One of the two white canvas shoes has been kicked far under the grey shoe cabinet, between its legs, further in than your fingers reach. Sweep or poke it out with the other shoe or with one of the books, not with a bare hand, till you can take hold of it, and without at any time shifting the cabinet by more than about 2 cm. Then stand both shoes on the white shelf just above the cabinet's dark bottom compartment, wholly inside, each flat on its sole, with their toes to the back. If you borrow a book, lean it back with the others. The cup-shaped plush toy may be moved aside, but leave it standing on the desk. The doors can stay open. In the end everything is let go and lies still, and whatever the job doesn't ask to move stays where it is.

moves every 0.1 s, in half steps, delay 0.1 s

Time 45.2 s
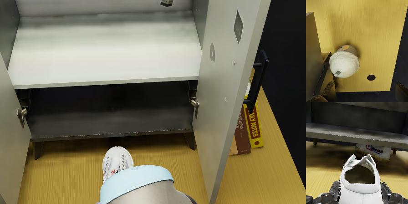C549 R472734375495524597599490508063 L370653362497589546400500494087

R501498494
R503498494
R503498492
R503496494
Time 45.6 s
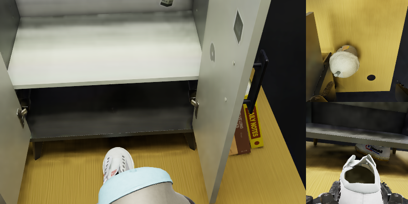C549 R472733374495524597599490508062 L370653362497589546400500494087

R501498494
R501498496
hold
hold
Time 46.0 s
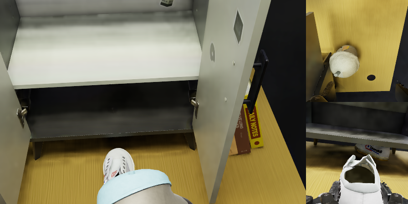C549 R472733373495524597599490508062 L370653362497589546400500494087

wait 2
R509502507500504500490
R518504517498508500490
R525506524498512500490
R521506521498510500490
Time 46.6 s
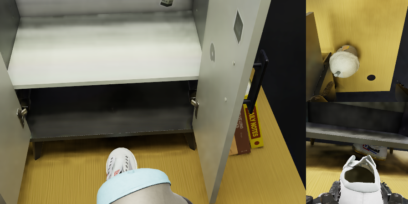C549 R475734376499525597599489504062 L370653362497589546400500494087

R521506521500510500490
R523506521500510500490
R525506524500512502490
R523506523498512502490
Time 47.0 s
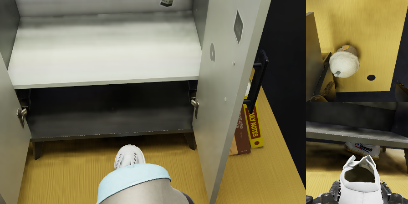C549 R479734379505525597599490498062 L370653362497589546400500494087

R523508523498512500490
R522506519498510500490
R522506519500510500490
R521506521500512502490
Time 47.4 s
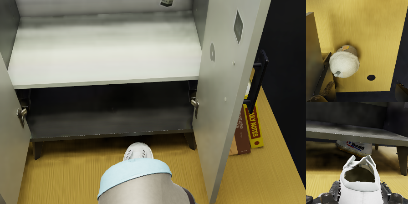C549 R483735383511526596599489492062 L370653362497589546400500494087

R523506523500512500490
R525506524498512500490
R525506524498510500490
R521506521500510502490
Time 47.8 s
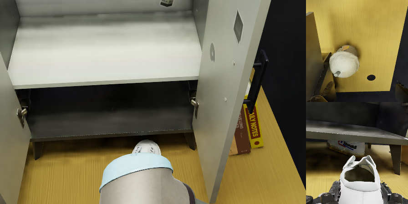C549 R487736387518526595598489485062 L370653362497589546400500494087

R521506521500510500490
R521506521500512500490
R525508524498512500490
R525508524498512502490
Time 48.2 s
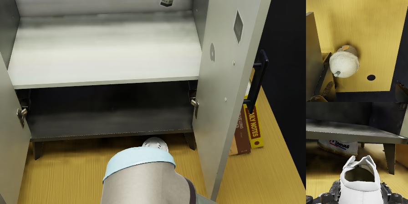C549 R491737391525526593597490477062 L370653362497589546400500494087

R525508526498510500490
R519506521500510500490
R517506523500508500490
R515506524500508500490
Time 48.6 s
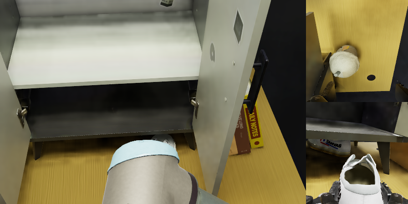C549 R495738395530527592595490472062 L370653362497589546400500494087

R516506530498508500490
R516506530500508500490
R516504530500508500490
R514504530
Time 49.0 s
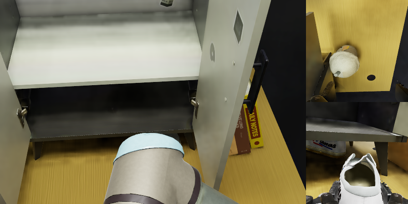C549 R498739399534527590594489468062 L370653362497589546400500494087

R510504532498504502490
R510504532498504502490
R508502533
R506502527500504500490
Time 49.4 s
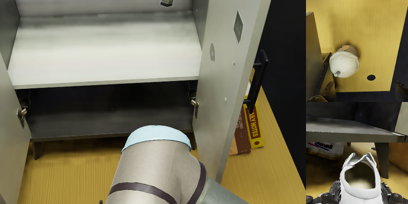C549 R499740405536528589593489465062 L370653362497589546400500494087

R506502527
R506502527500504500490
R508502533500504500490
R508502533500506502490
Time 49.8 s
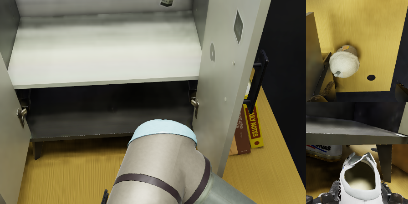C549 R501740410538528588592489464062 L370653362497589546400500494087

R506502527
R506502527
R506504527500504500490
R508502533
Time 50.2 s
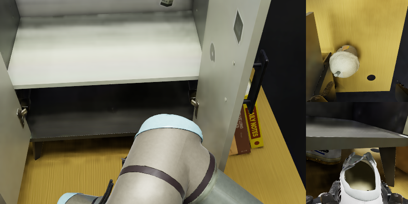C549 R502741416540529587592489461062 L370653362497589546400500494087

R508502533
R506502527500502500490
R506500527500504502490
R506500529
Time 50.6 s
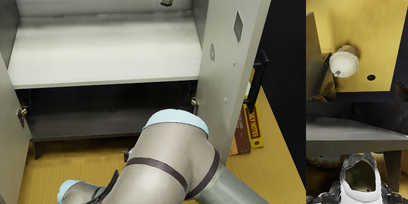C549 R503741420541529586591489460062 L370653362497589546400500494087

R509504534500504500490
R508504533500504500490
R507502525
R502502516500498500490
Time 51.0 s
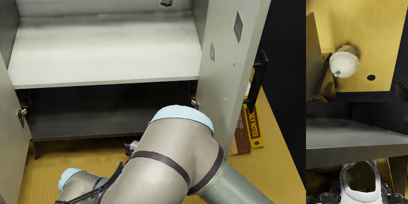C549 R504741426543529585590490458062 L370653362497589546400500494087

R497504506500490500490
R491500493500484500490
R489498480500480500490
R489498478500484500490
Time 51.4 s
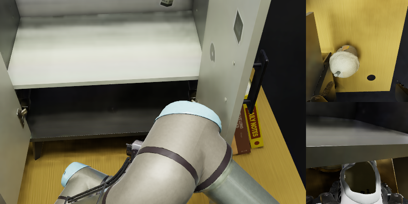C549 R503742425536529589593489465062 L370653362497589546400500494087

R489498478500484502490
R487498476500482502490
R487498478500484502490
R487498478500484500490
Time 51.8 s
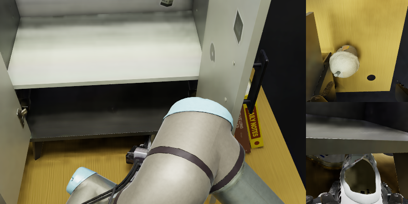C549 R501742421526529592596490476062 L370653362497589546400500494087

R487500478500484500490
R487498478500484500490
R487498480500484500490
R487498480500484500490
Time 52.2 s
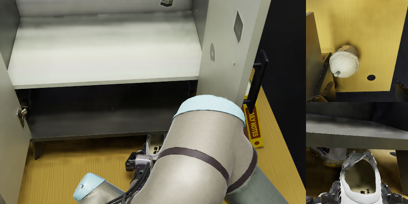C549 R499742418518529594598489484062 L370653362497589546400500494087

R487498480500482500490
R490498483500484502490
R490498484500484502490
R490498484500484500490
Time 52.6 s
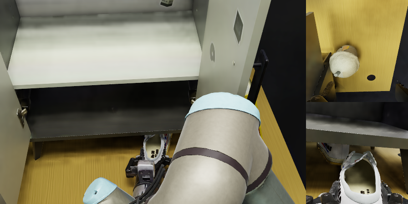C549 R498742414509529595599489494062 L370653362497589546400500494087

R493500491500490500490
R493500491500490500490
R493500491500490502490
R491498489500488500490
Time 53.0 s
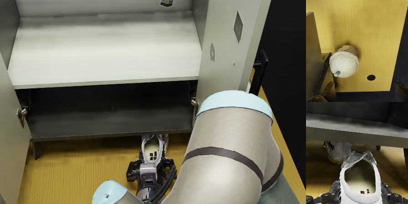C549 R497742412502529596599489501062 L370653362497589546400500494087

R493498489500490500490
R495498493500492500490
R495498493500492502490
R493498493500492502490
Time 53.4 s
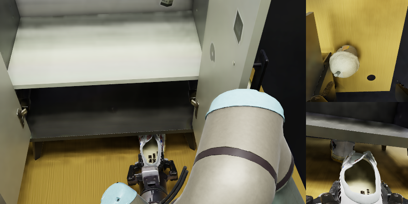C549 R496742410495529595599489508062 L370653362497589546400500494087

R495498493500492500490
R495498493500492500490
R495500495500494500490
R497500495500494502490
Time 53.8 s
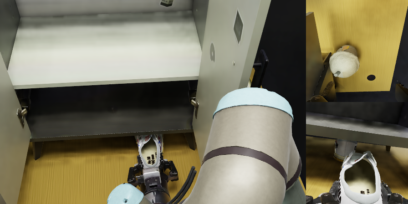C549 R495742409491529595599489513062 L370653362497589546400500494087

R495500495
R497498495500494500490
R497498495
R497498495500494500490
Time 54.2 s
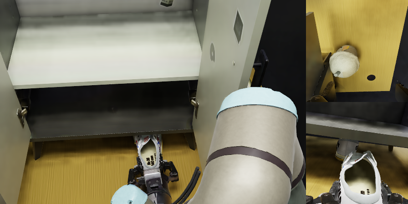C549 R495742408489529595598489515062 L370653362497589546400500494087

R497498495500494502490
R495498495502494502490
R497498495502494500490
R497500495
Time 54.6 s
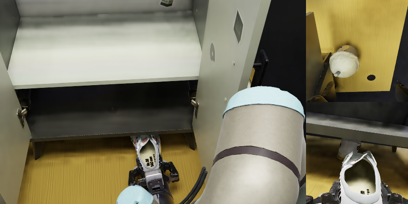C549 R494742407485529595598490519062 L370653362497589546400500494087

R497500495500496500490
R496500497
hold
hold
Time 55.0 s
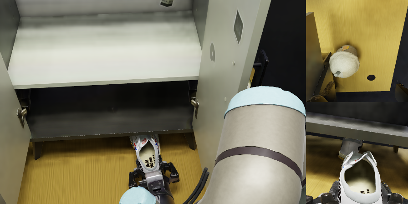C549 R494742407483529594597489520062 L370653362497589546400500494087

hold
R507498509
R516498516
R527498522
R522500517
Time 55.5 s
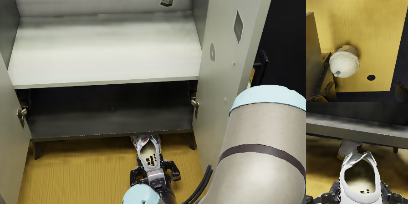C549 R495741409483529594597490521062 L370653362497589546400500494087

R520500517500502500490
R522500519
R527500522500504500490
R525500522
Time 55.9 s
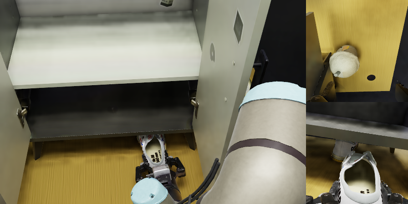C549 R500741412484529594597490520062 L370653362497589546400500494087

R521500523
R519500527
R518498531
R515498526500502500490
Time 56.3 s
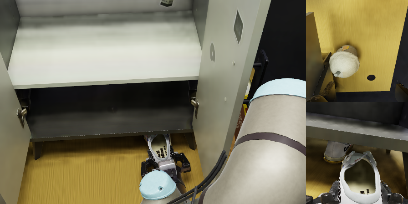C549 R503742417485529594598489519062 L370653362497589546400500494087

R504498527
R496500528
R491502533
R494502529
